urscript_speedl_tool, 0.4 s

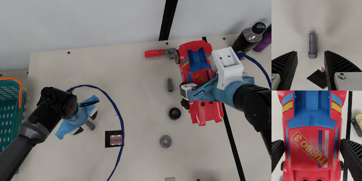R 193 515 209, -13 84 53, 97 0 24, 95. L -183 669 117, 0 100 -2, 67 2 75, 44. Camera 723, -1 94 33, 100 1 0

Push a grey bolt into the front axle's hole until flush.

speedl(in_tool([0.000, 0.000, 0.000, 0.00, 0.00, 0.00]), a=5) # right
rq_move(111) # right
speedl(in_tool([0.001, 0.004, 0.036, 0.00, 0.00, 0.00]), a=5) # left
rq_move(136) # left
